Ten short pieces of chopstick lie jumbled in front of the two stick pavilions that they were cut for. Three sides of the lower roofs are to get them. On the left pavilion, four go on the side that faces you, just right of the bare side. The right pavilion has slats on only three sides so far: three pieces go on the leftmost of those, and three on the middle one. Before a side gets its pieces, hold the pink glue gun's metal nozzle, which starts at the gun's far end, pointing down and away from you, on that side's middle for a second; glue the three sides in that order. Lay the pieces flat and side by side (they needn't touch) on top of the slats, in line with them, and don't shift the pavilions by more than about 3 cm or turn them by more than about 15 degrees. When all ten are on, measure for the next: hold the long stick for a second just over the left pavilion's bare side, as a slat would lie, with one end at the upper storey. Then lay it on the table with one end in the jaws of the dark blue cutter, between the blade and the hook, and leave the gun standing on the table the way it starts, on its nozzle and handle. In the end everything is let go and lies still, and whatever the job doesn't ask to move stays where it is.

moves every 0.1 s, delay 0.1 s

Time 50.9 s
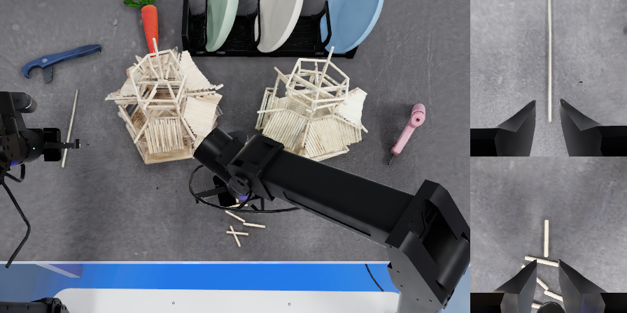C566 R502697319494598519596501528019 L408690342500587549600500500021

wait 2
R498510505
R496519510
R495524511
R495523511
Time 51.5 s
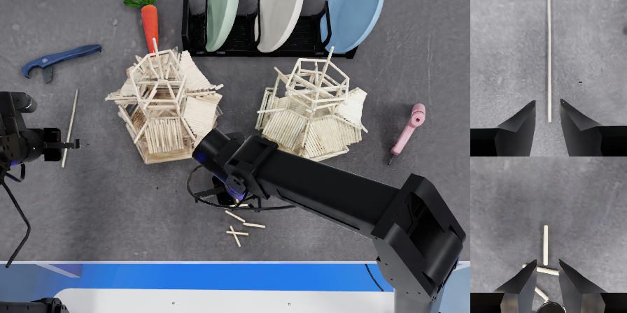C566 R502702321495598519596500527019 L408690342500587549600500500021

R496519506
R498517503
R500510500
R500505499
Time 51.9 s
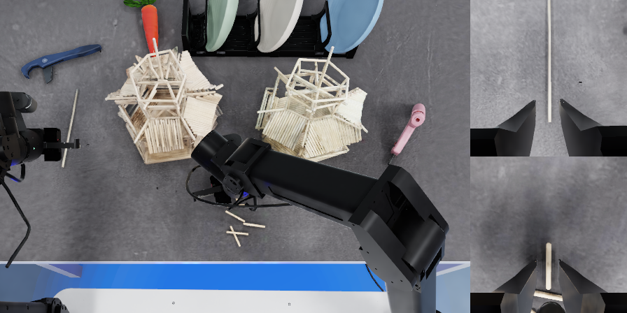C566 R500708323494598519596500527019 L408690342500587549600500500021

R501502499500500500481
R501503499500500500481
R500503499500500500493
R500502498
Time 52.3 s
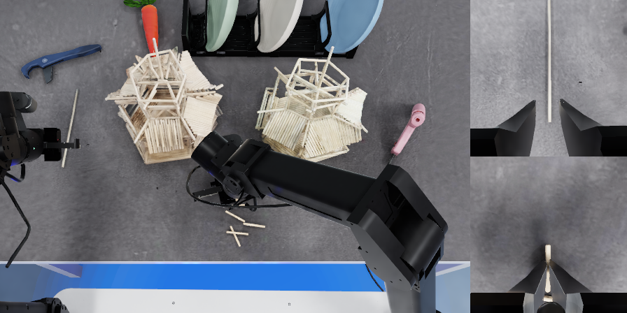C566 R500709324495598520596500527003 L408690342500587549600500500021

R500502499
R501502499
R500502499
R500502499
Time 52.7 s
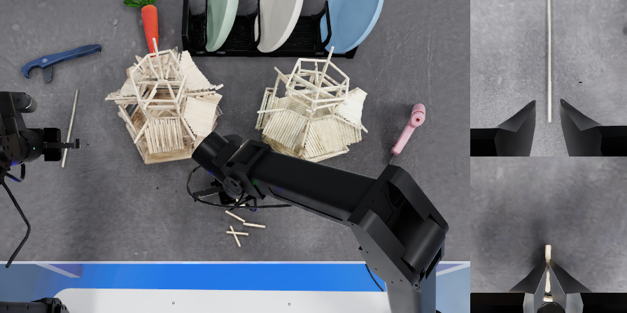C566 R500709324494598520596500527003 L408690342500587549600500500021

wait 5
R500489500
R501477500
R509461504502512499498
R515449511506523500498
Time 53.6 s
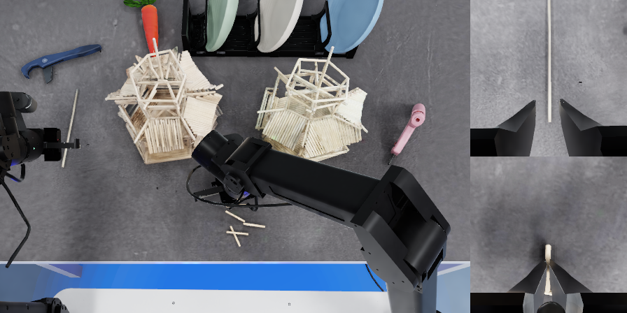C566 R501705323496598519597499525003 L408690342500587549600500500021

R525447516510535499498
R532450518511541498498
R534451521511543497498
R535451523511544497498
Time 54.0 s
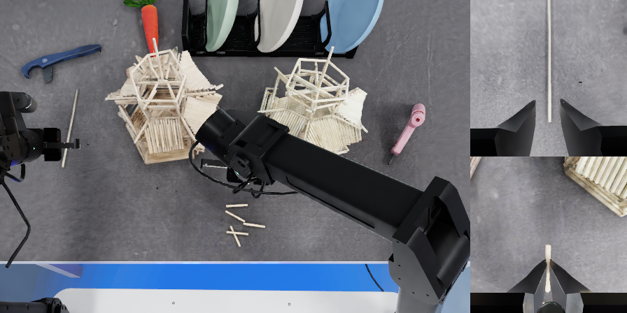C566 R509688329506596529599499484003 L408690342500587549600500500021

R533462529509534497498
R532475534506525497498
R525487533503513498498
R518492529502505498498
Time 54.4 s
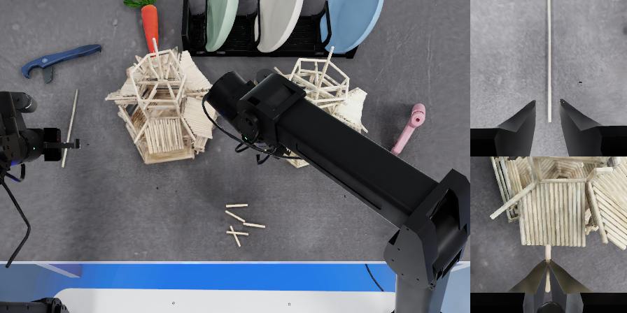C566 R518677339519593533586500449003 L408690342500587549600500500021

R509494516
R504495506
R502493501
R502493501
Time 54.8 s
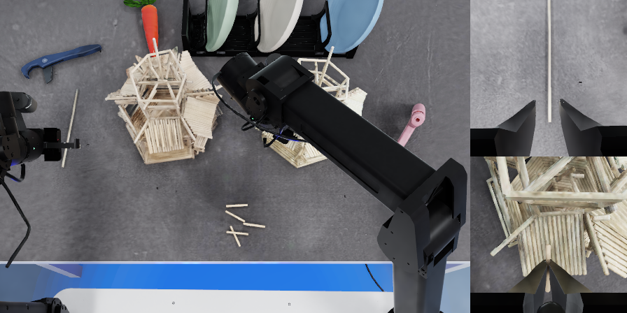C566 R522677347521592532583500444003 L408690342500587549600500500021

R502493500
R503494500
R502495501
R502495501
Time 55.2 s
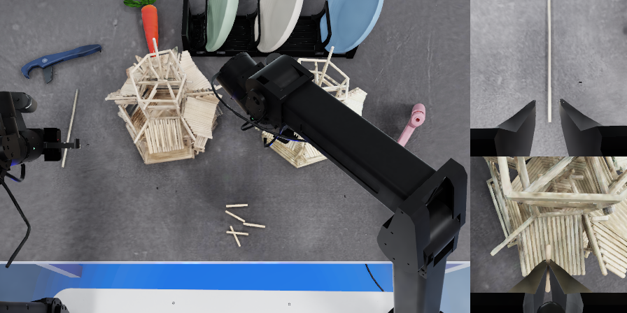C566 R522676347522592532583500445003 L408690342500587549600500500021

R501497500
hold
hold
hold
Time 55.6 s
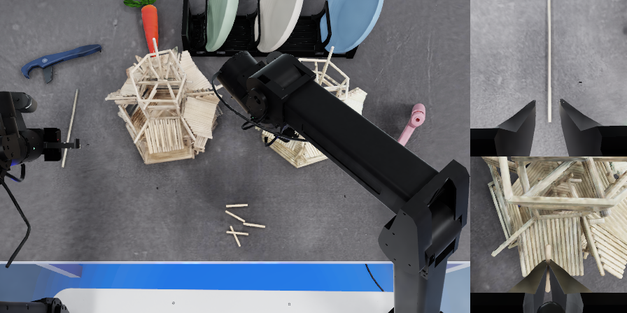C566 R522675347522592533584500445003 L408690342500587549600500500021

hold
R503508505
R506516511
R506519511
R503518507
R500511503
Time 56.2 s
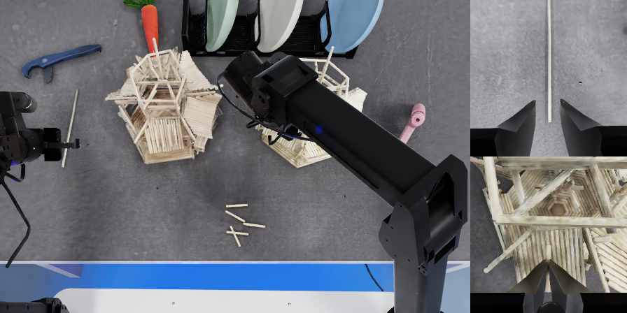C566 R524679349522592533583500445003 L408690342500587549600500500021

R499506502
R499504500500499501514
R499503500499500500507
R497491493
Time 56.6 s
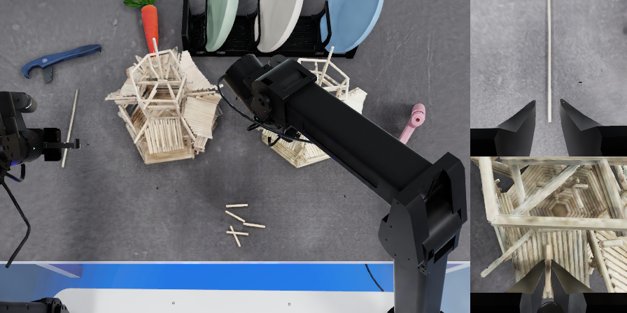C566 R524682350522591534584500445009 L408690342500587549600500500021

R494480487
R489485468499495500500
R485493453499489500500
R483506457497474499500
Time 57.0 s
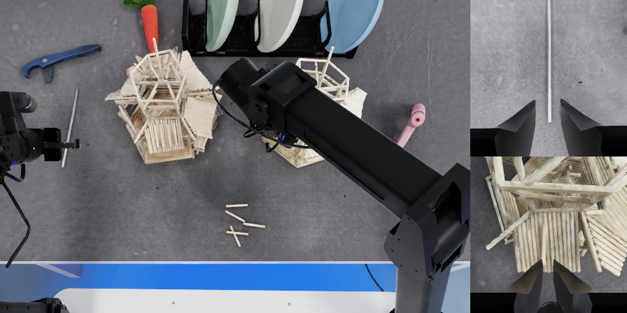C566 R522676342521592534586499449010 L408690342500587549600500500021

R483513469496462499500
R483516481496454499505
R483515485496451499505
R482515488495449499500
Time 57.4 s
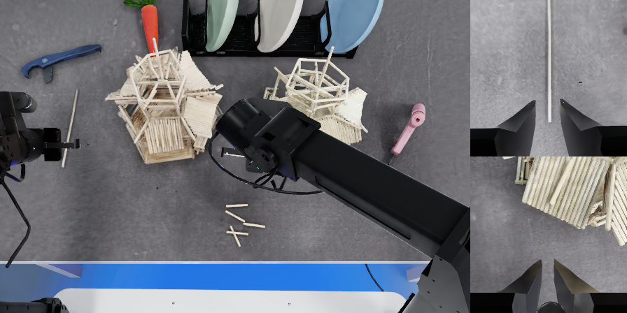C566 R517681330508593536600495493012 L408690342500587549600500500021

R483516488495449498500
R483516488495449499500
R484515488495449499500
R484515487495449499500
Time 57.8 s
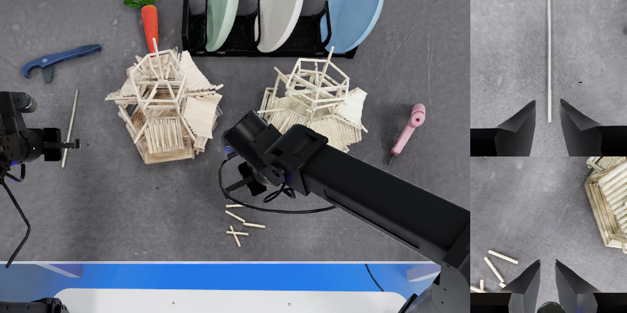C566 R512687324491596528585493552014 L408690342500587549600500500021

R484516486495449499500
R484517485495449499500
R485517485494449500500
R485514486494452500500
